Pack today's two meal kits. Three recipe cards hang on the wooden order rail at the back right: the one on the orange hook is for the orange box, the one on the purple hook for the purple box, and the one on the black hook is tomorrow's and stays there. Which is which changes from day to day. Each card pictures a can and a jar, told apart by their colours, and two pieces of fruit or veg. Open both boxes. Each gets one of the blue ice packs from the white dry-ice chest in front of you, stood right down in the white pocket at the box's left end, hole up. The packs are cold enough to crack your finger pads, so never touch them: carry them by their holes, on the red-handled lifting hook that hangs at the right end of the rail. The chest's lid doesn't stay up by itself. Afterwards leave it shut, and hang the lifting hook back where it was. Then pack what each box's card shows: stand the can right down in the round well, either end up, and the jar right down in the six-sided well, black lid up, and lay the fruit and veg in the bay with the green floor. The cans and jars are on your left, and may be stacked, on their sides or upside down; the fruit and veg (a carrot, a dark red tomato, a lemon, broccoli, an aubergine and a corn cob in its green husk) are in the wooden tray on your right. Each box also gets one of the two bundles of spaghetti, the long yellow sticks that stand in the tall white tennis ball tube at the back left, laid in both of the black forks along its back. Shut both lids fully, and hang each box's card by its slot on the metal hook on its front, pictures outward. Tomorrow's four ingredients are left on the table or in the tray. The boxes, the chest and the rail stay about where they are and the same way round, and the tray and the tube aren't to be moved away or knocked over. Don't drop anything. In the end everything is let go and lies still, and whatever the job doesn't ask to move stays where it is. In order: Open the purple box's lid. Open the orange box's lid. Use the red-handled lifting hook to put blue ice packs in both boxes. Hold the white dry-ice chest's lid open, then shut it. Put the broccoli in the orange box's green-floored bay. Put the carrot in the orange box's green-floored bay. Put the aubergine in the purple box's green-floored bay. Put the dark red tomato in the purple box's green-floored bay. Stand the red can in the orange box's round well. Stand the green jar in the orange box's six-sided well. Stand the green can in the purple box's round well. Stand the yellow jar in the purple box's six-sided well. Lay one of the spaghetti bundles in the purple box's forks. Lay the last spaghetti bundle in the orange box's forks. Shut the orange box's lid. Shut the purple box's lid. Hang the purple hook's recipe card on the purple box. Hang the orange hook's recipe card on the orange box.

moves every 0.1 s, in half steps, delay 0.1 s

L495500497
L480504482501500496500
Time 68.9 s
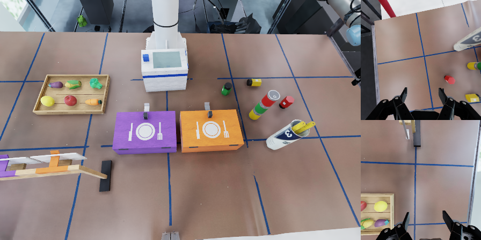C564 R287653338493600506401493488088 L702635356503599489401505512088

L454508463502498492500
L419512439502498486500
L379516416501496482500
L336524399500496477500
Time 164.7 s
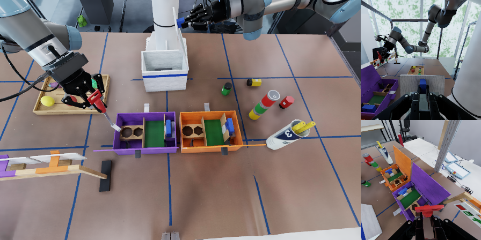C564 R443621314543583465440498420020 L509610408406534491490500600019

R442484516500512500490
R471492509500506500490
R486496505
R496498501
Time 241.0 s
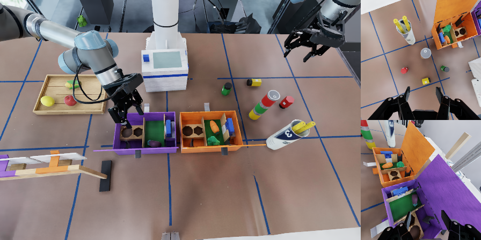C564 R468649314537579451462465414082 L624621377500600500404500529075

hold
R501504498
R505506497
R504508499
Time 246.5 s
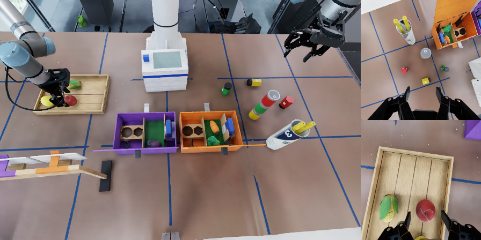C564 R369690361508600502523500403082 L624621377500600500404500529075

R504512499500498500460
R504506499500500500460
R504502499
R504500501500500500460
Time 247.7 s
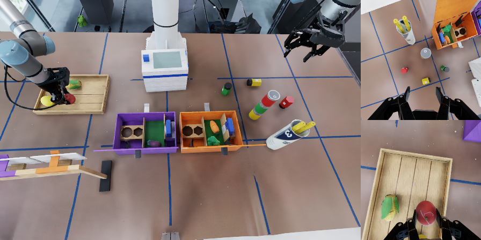C564 R370687361508600502523500403053 L624621377500600500404500529075

R558390482
R579378475
R593368471
R599364470
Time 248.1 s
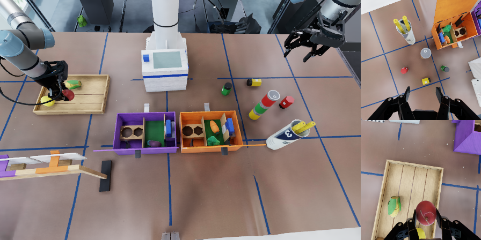C564 R376675359508600502523500403052 L624621377500600500404500529075

R601362469
R601360469
R601360469
R576394477
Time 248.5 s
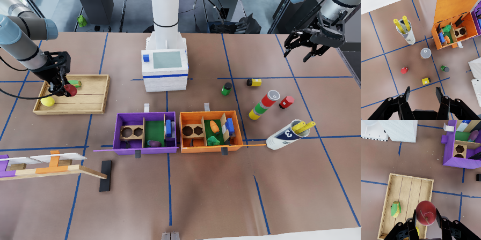C564 R388659355508600502523500403052 L624621377500600500404500529075

R552426485
R529456493
R515476498
R506488500
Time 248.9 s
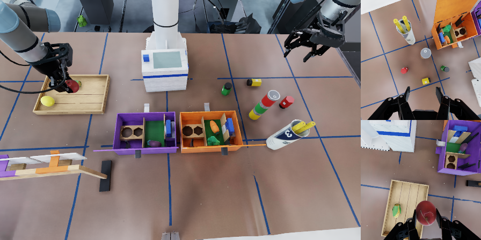C564 R395649353508600502523500403052 L624621377500600500404500529075

R504492499
R502496501
hold
hold
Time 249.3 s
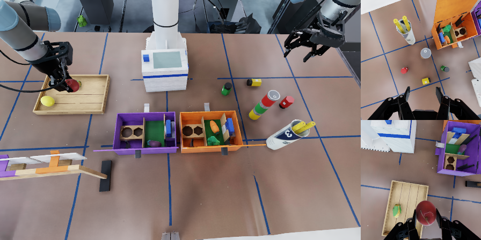C564 R396647353508600502523500403052 L624621377500600500404500529075

R505506495501498498490
R523520483502494499490
R553538464507490496490
R589558445512484495490
R633574428519478492490
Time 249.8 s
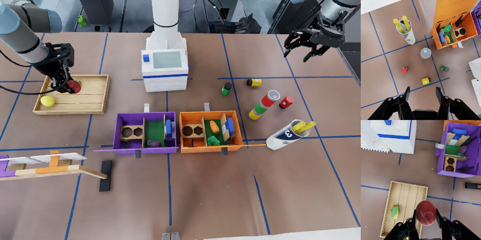C564 R399649351509600503525501403052 L624621377500600500404500529075

R674582414523472492490
R711580405525468490490
R745568403526466486490
R697548428521474489490
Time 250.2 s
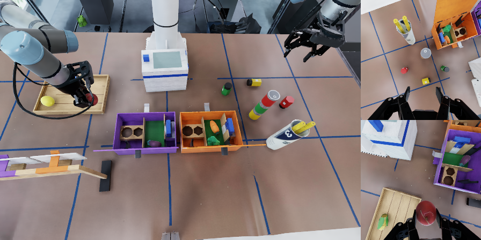C564 R417658341511599513536508407052 L624621377500600500404500529075

R714532434521472489490
R726516442522472487490
R746502447523472485490
R752488455523472485490
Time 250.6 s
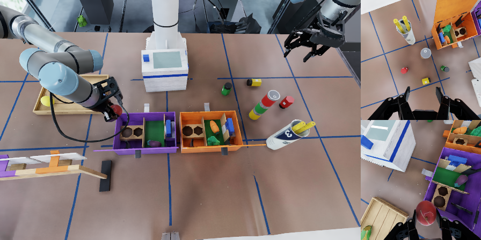C564 R444663332514596523547514413052 L624621377500600500404500529075

R737476465521474485490
R703470477518478488490
R654474487513484491490
R601482494508490494490
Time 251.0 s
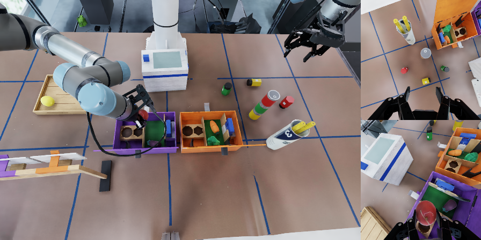C564 R472660327517593533557518420052 L624621377500600500404500529075

R558490499505494495490
R531496500
R514500502
R508502502
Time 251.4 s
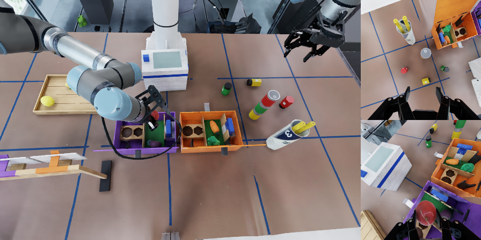C564 R481658326518591536560519422052 L624621377500600500404500529075

R504504501
R503504503
hold
hold
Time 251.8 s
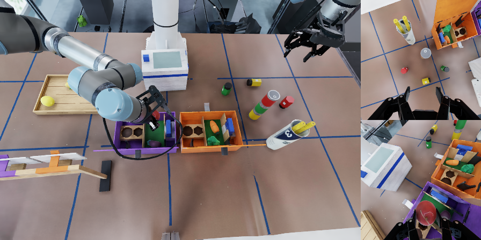C564 R482659326518591537560519423052 L624621377500600500404500529075

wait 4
R499512498
R499522498
R499534498
R499544498
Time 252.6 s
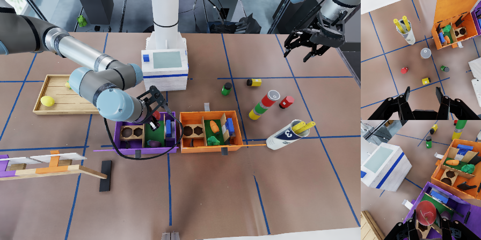C564 R482660327518591537561519423052 L624621377500600500404500529075

R498548499
R498550499
R496550499
R496552499
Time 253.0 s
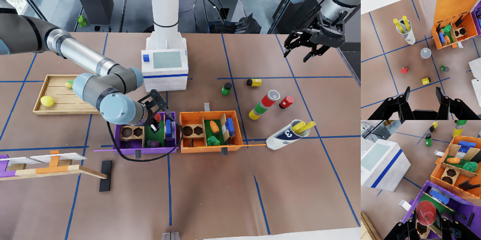C564 R482665326518591537561519423052 L624621377500600500404500529075

R496552499
R496544499
R498544499
R498546499
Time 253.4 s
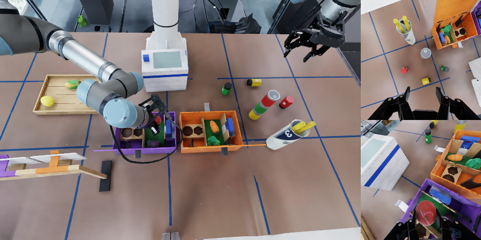C564 R482670326518591537561519423052 L624621377500600500404500529075

R498548499
R498542499
R500542500
R500542500
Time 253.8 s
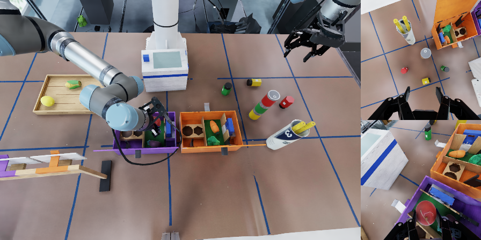C564 R482676326518591537560519423052 L624621377500600500404500529075

R500544500
R500546500
R500548500
R500550500
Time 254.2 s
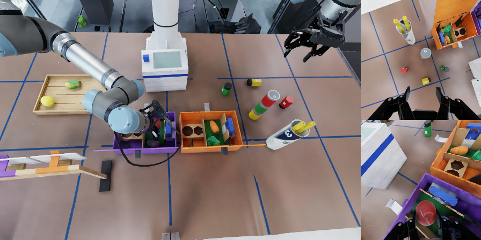C564 R482681326518591537560519423052 L624621377500600500404500529075

R500550500
R502550501
R502538501
R502526501
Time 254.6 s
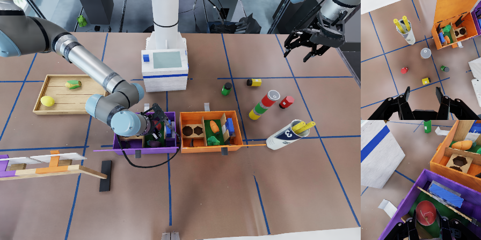C564 R482687326518591537560519423052 L624621377500600500404500529075

R500514500500500500514
R501506498500500500508
R501502498500500500508
R501498498500500500508
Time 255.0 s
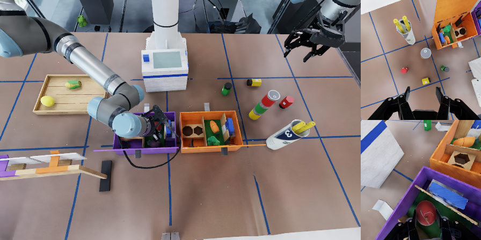C564 R482690326518591537560519423052 L624621377500600500404500529075

R500464500500500500508
R500432500
R500402500
R494384498
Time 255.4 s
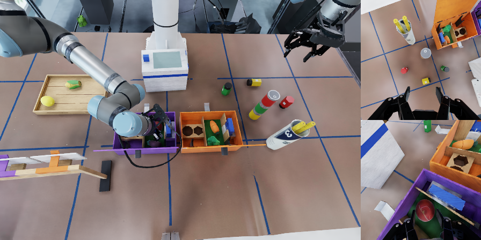C564 R483686327518591537561519423060 L624621377500600500404500529075

R487386501
R479392503
R472410505500500500480
R467426508500500500480
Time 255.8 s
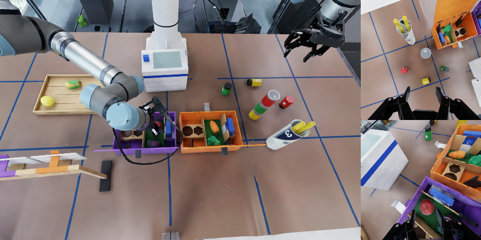C564 R482673327518591537561519423060 L624621377500600500404500529075

R471450507500500500480
R478468505
R485482502500500500487
R489490501
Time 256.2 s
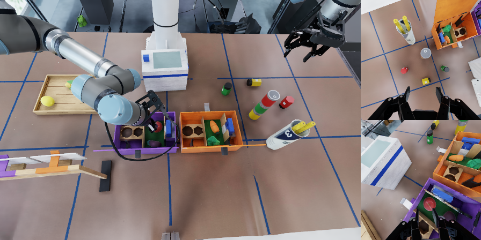C564 R479666328518591537561519423040 L624621377500600500404500529075

R492496500
R496498499
hold
hold
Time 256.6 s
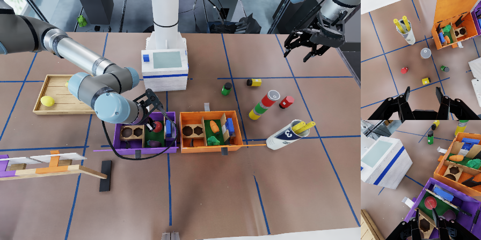C564 R478665328518591537561519423040 L624621377500600500404500529075

R502504499
R502504499
R502504499
hold
hold
